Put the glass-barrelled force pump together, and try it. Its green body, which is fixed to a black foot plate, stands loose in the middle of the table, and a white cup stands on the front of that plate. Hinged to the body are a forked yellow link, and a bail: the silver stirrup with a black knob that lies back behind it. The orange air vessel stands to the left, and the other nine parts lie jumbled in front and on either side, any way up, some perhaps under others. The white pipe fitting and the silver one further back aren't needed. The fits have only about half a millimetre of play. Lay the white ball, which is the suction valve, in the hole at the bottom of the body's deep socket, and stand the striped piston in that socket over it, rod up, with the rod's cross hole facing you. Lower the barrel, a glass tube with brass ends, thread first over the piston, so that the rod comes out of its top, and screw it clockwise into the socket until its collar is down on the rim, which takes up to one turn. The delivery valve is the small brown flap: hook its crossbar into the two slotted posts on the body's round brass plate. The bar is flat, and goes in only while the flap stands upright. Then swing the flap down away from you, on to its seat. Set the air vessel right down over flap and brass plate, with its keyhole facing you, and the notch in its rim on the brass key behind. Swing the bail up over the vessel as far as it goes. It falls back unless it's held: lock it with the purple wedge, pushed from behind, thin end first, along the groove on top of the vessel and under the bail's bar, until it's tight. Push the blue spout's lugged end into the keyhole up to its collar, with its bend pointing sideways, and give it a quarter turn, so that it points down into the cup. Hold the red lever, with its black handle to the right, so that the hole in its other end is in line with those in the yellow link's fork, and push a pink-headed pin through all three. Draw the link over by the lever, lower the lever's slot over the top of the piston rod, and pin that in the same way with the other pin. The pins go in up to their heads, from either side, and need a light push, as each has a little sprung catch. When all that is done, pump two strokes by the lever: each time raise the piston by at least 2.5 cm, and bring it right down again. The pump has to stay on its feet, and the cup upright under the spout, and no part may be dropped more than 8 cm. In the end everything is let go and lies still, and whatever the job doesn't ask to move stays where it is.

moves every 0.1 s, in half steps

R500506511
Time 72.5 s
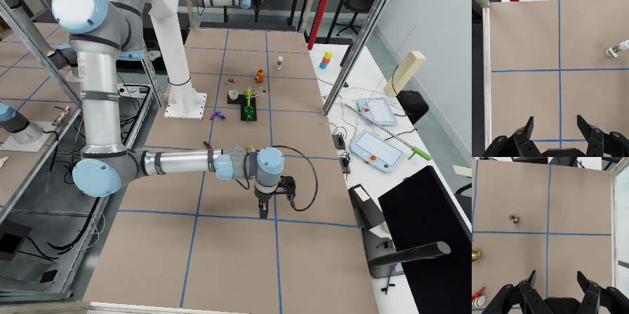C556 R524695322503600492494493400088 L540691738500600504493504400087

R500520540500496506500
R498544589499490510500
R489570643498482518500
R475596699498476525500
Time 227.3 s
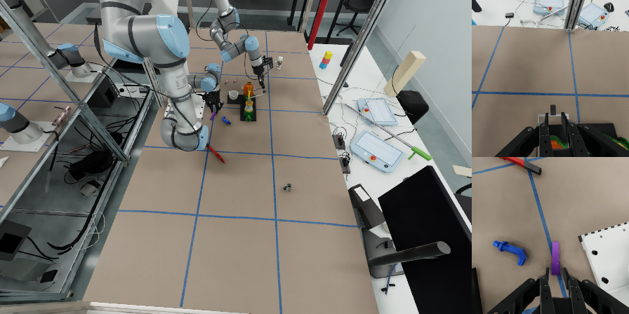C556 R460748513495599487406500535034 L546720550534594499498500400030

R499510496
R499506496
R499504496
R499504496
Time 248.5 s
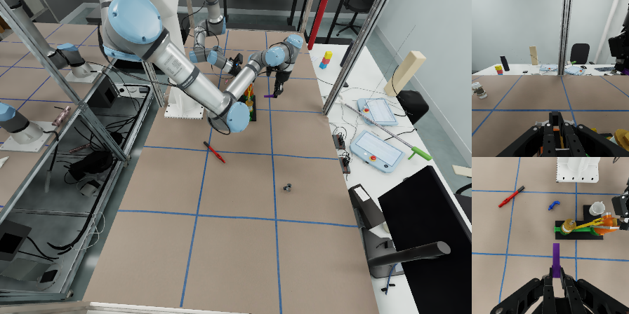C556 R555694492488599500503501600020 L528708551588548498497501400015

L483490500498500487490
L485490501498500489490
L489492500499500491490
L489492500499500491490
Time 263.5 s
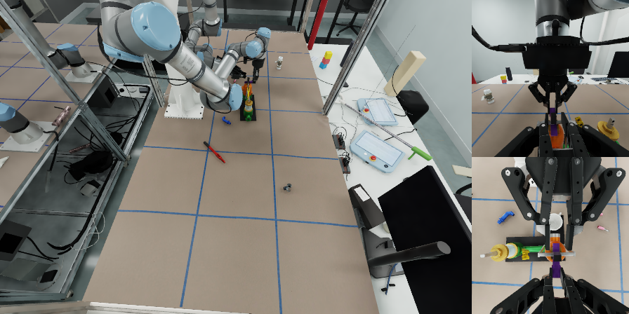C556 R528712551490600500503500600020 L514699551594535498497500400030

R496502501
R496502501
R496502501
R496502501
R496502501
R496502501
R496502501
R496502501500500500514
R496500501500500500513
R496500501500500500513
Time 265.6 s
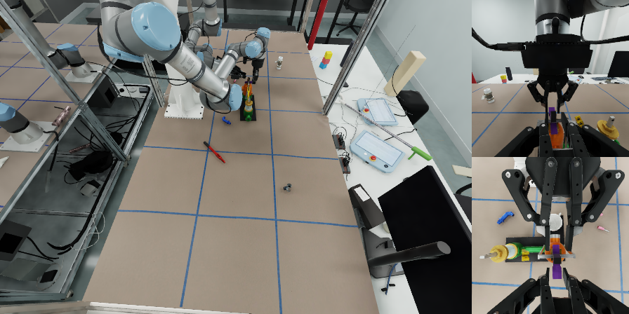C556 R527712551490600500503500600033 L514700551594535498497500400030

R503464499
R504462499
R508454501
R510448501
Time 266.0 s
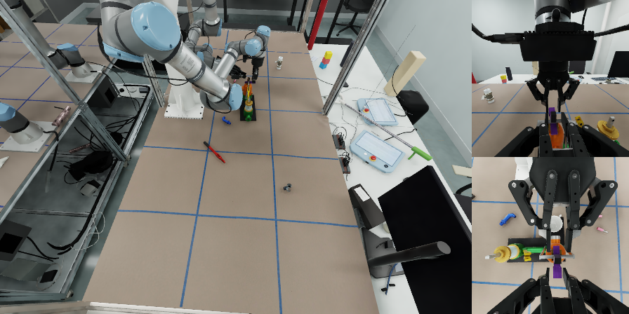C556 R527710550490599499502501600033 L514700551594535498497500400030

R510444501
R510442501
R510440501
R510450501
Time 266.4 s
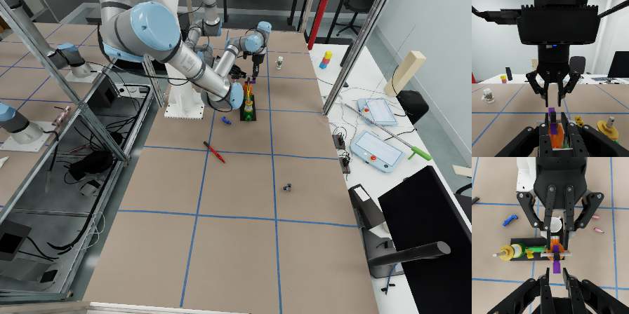C556 R527704550490599499502501600033 L514700551594535498497500400030

R508460501
R508472501
R508480501
R508484501
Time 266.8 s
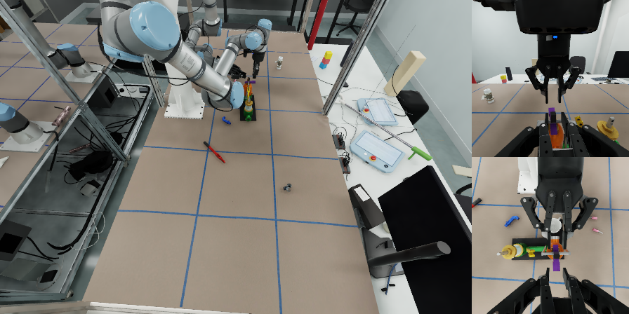C556 R527701550490599499502501600033 L514699551594535498497500400030

R508486503
R506488502
R506490502
R502494501
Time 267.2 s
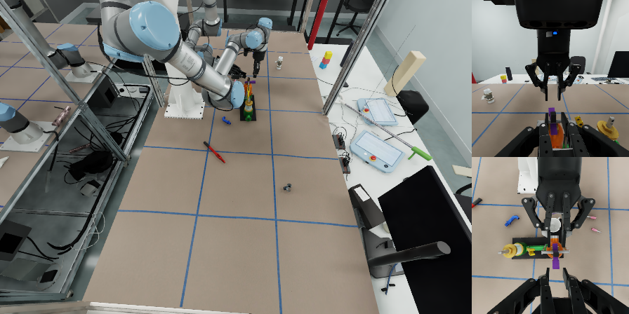C556 R528699551490600500503500600033 L514699551594535498497500400030

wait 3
R498504499
R498504499
R498504499
R498504499
R500504500
R500504500
R500516500500498500500
R502526501
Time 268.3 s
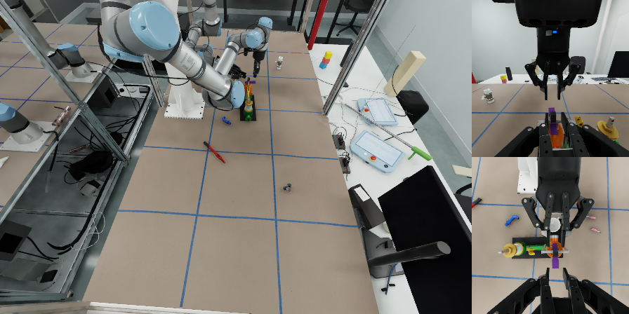C556 R528699551491600500502500600033 L514699551594535498497500400030

R502534501500496500500
R504540501
R504540501500494500500
R504534501
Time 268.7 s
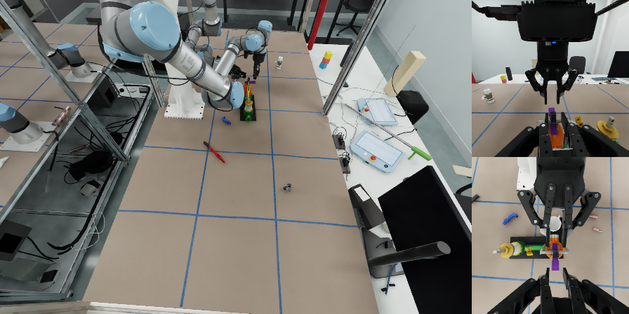C556 R528704551491600500501500600033 L514699551594535498497500400030

R503530499
R503528499
R503526499
R502526501
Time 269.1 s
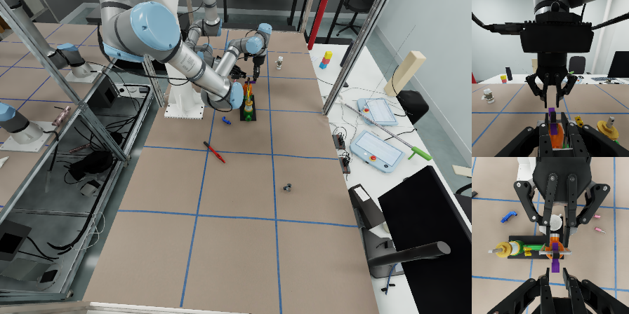C556 R529707551491600500500500600033 L514699551594535498497500400030

R502524501500498500500
R500520500
R501518498
R501516498
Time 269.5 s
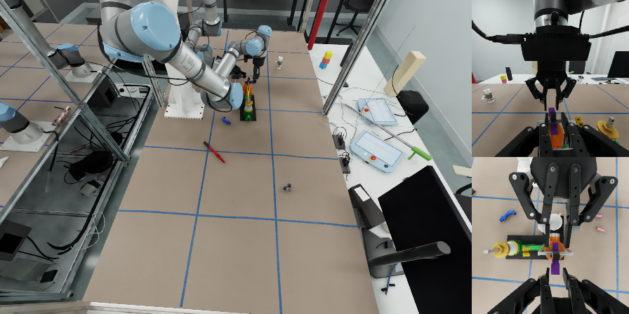C556 R529710552491600500499500600033 L514699551594535498497500400030

R501516498
R501514498
R501514498
R499512497
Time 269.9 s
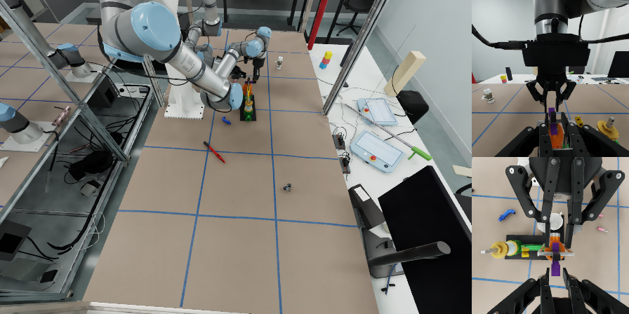C556 R529711551491600500499500600033 L514699551594535498497500400030

R501510498500500500468
R501506498500500500468
R501504498500500500468
hold
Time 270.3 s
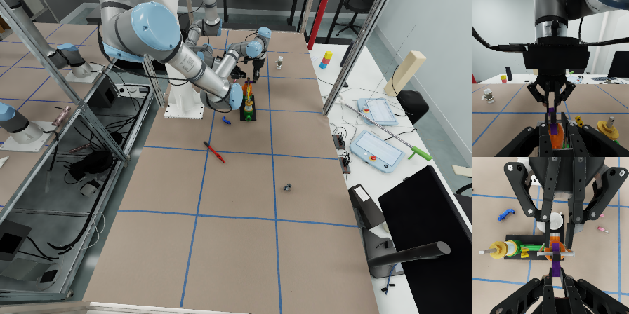C556 R529712551491600500499500600020 L514700551594535498497500400030

R501502498500500500480
R501502498500500500481
R501502498500500500481
hold
hold
hold
hold
R496502499
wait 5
L494500504
L490502509
L485502512
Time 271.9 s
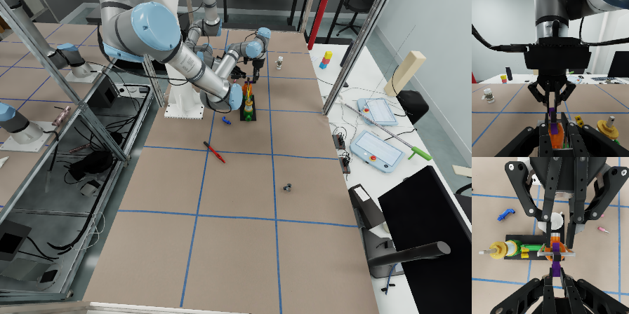C556 R528712551491600500499500600020 L513700551594535498497500400030

L482502515
L483504513
L483506511
L483506511
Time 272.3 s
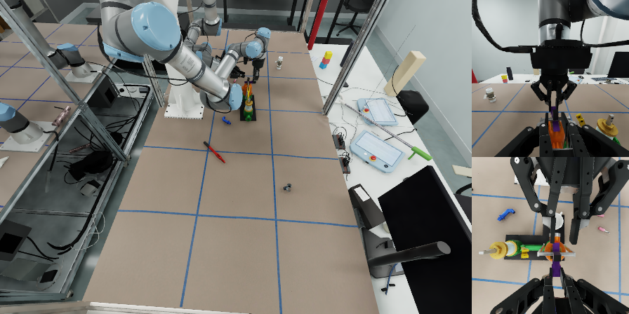C556 R528712551491600500498500600020 L511700553594535498497500400030

L483506511
L483506511
L486506510
L486504510
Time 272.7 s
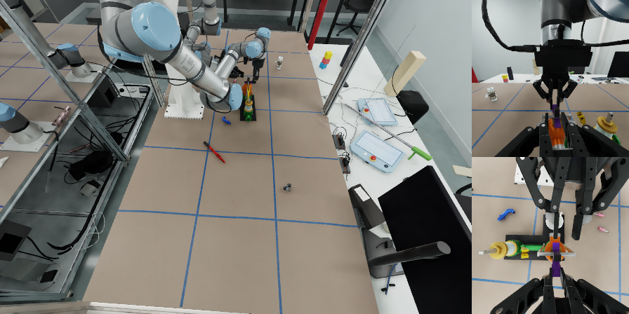C556 R528712551491600500498500600020 L510700554594535498497500400030

L488504509
L488504509
L492504506
L494504504
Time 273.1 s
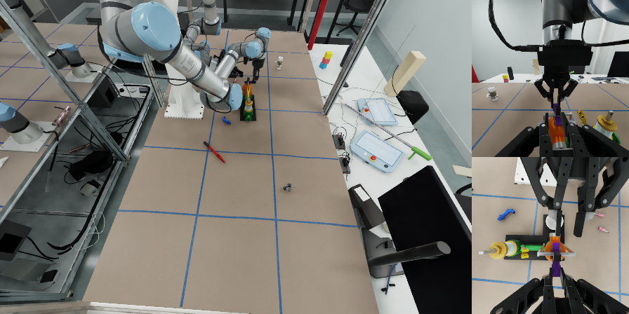C556 R528712551491600500498500600020 L509700555594535498497500400030

R496500501 L495504502
R496500501 L497504501
R494500500 L497502501
R492500499
R491500501
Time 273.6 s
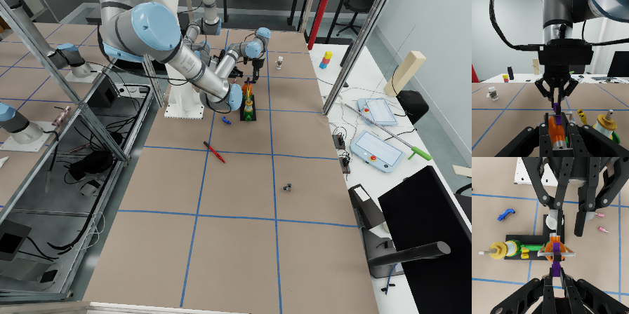C556 R528712551491600500498500600020 L508700555594535498497500400030

R489500500
R489500500
R489500502
R487502502
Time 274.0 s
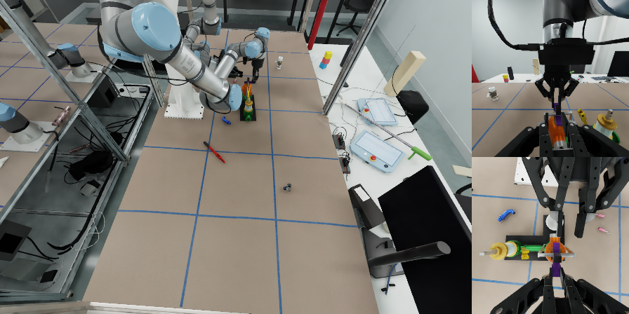C556 R528712551491600500499500600020 L508700555594535498497500400030

R487502502
R487502502
R489502502
R491502501
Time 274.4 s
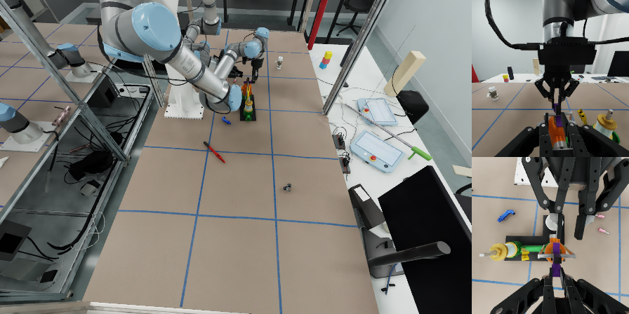C556 R527712551492600500499500600020 L508700555594535498497500400030

R493502502
R493502502
R493502502
R493502502
R493502502
R493502502
R493502502
R493502502
R493502502
R494502500
R494502500
R496502501499500502514
R496502501499500502513
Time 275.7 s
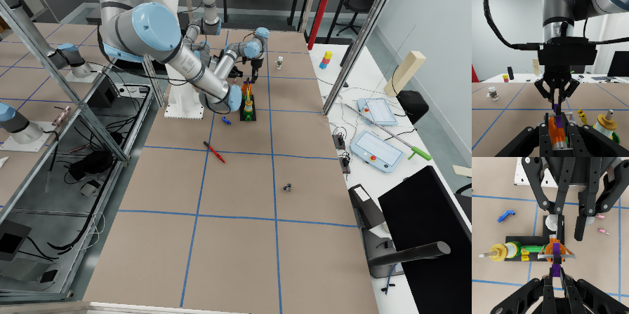C556 R526712551491600500498500600020 L508700555594535498497500400030

R496502501499500502513
R496502501499500502513
R501498503500500500507
R506494502
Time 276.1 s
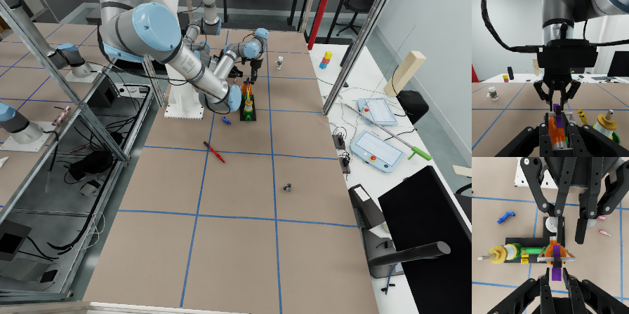C556 R525713551490600500499500600033 L508700555594535498497500400030

R506494502
R506494502
R506494502
R504494501
R501496503
hold
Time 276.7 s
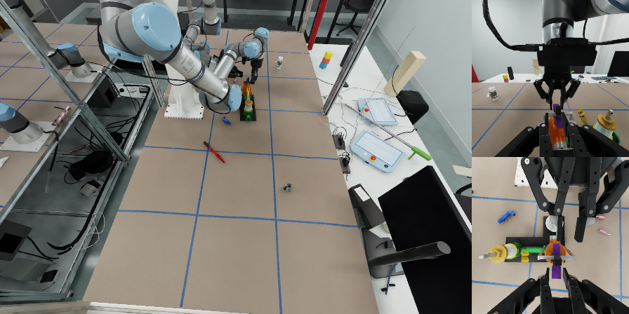C556 R526712551491600500499500600033 L508700555594535498497500400030

R499488502
R502476501
R502466501
R503468499
R501464498
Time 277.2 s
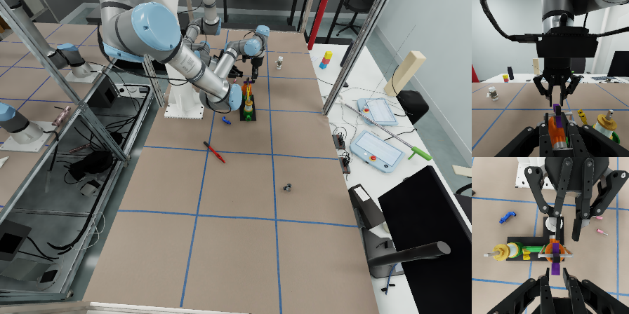C556 R526709551491600500499500600033 L508700555594535498497500400030

R500460500
R500456500
R500454500
R500452500
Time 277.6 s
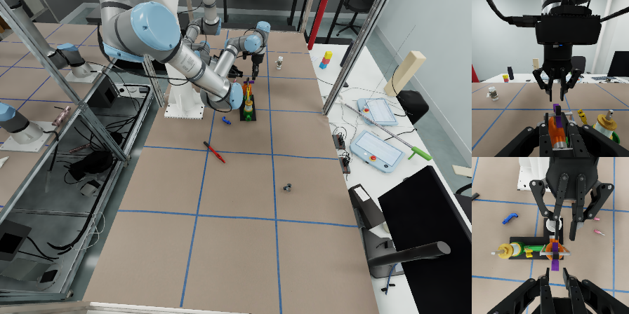C556 R527705551491600500499500600033 L508700555594535498497500400030

R498462499
R498474499
R498484499
R498492499
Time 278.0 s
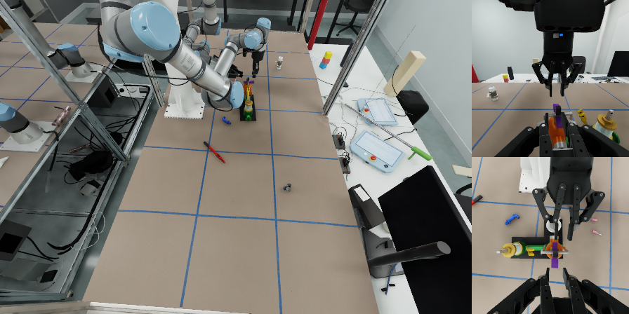C556 R527700551491600500499500600033 L508700555594535498497500400030

hold
hold
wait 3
R499502496500498500500
R497500486499490497500
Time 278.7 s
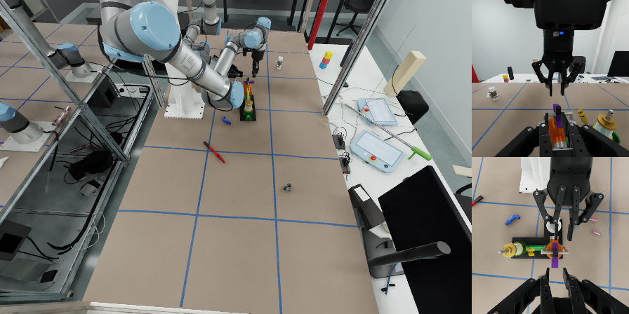C556 R526699551491600500498500600033 L508700555594535498497500400030

R494496470498480495500
R489494447494468492500
R484490426491456490500
R476484406488444487500
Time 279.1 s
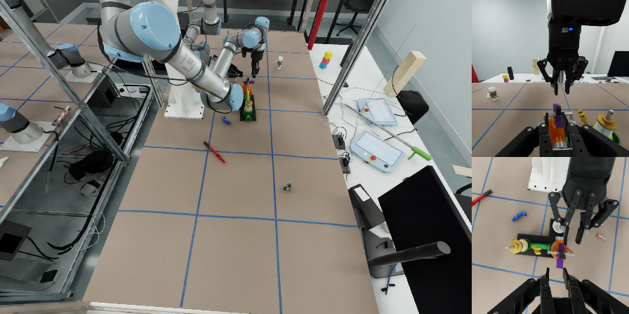C556 R526698546494600498487502599033 L508700555594535498497500400030

R470478387484434486500
R468470370479426486500
R465464356478420486500
R462458346474414489500
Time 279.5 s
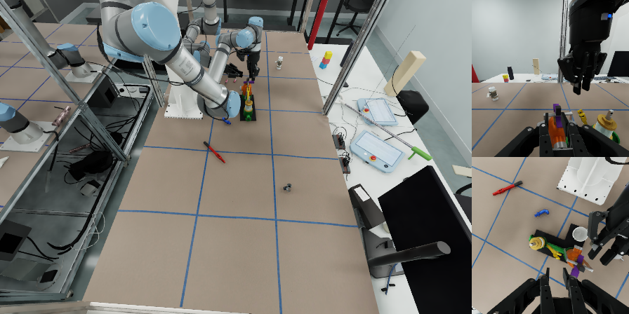C556 R522694532502599490459510591033 L508700555594535498497500400030

R460452339472412490500
R459448337469412491500
R458446338469416493500
R460446345468420495500
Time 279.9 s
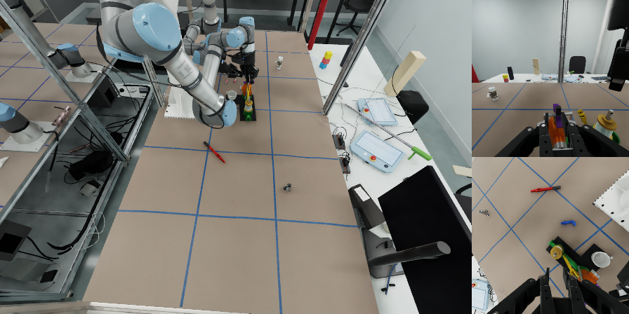C556 R518687513512597481430522568033 L508700555594535498497500400030

R462450357470428496500
R467454373473438499500
R472462394477450498500
R479474422483464500500
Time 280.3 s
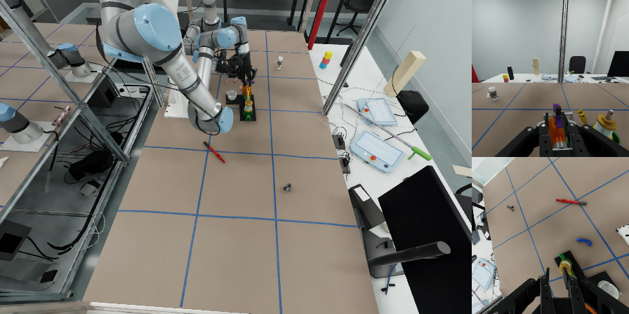C556 R514682499519595474416529546033 L508700555594535498497500400030

R487484448487476500500
R492492469494486500500
R495498483496492501500
R497502490
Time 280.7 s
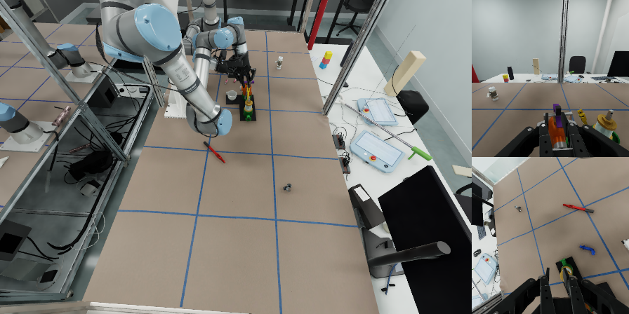C556 R513680493521594472412531537033 L508700555594535498497500400030

R498502495
R497504497
R498504499
R498502499
hold
R494516494497498501500
R474554478490490503500
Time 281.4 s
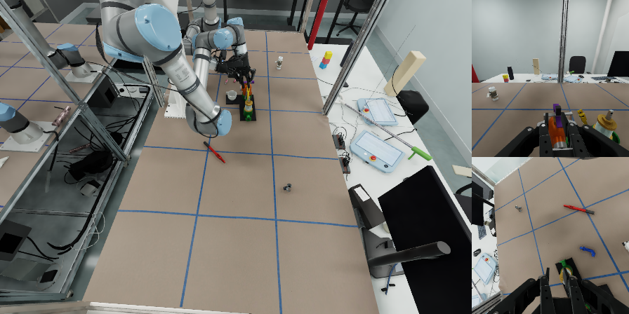C556 R512681492521593471412531535033 L508700555594535498497500400030

R443608452478476507500
R404664419466460511500
R363712383452442517500
R383674399459450513500
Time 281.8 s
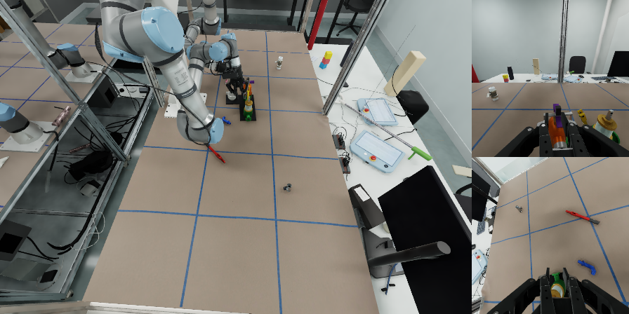C556 R502698484522590463407530518033 L508700555594535498497500400030

R359688373454438515500
R339688349449428518500
R368646376459440515500
R353646352453430517500
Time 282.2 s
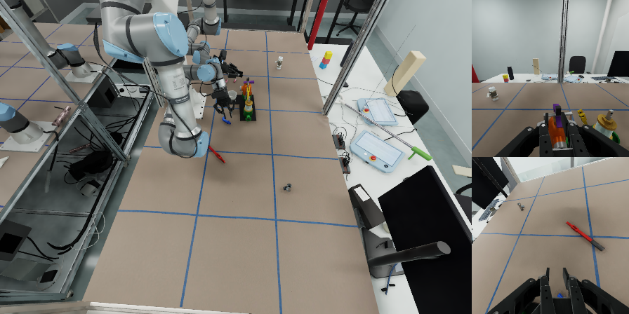C556 R485720468528583452404525487033 L508700555594535498497500400030

R349632340452422517500
R381600370461436514500
R381588364459430513500
R392570368462430512500
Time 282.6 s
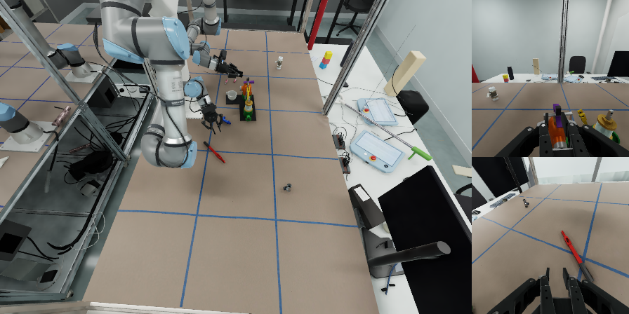C556 R469734451537576447411513457033 L508700555594535498497500400030

R404558376464434512500
R425542401471446509500
R450526433481462506500
R471514462490478505500
